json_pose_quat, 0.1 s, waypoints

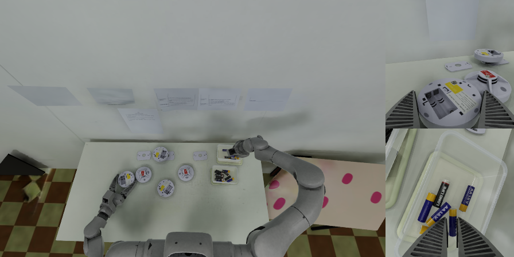R 570 -261 23, 26 11 -96, 90 32 28, 17. L 379 411 28, 91 -25 -34, -26 -96 0, 115. Camera 38 -21 1296, 48 3 -87, 3 -100 -1
{"right": {"position": [0.570, -0.261, 0.023], "rotation": [0.075, 0.570, 0.809, 0.123], "gripper": 0.017}, "left": {"position": [0.379, 0.411, 0.028], "rotation": [0.078, 0.812, -0.108, 0.568], "gripper": 0.115}}

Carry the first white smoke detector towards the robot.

{"right": {"position": [0.569, -0.261, 0.023], "rotation": [0.074, 0.572, 0.808, 0.121], "gripper": 0.013}, "left": {"position": [0.376, 0.411, 0.034], "rotation": [0.076, 0.811, -0.110, 0.570], "gripper": 0.110}}
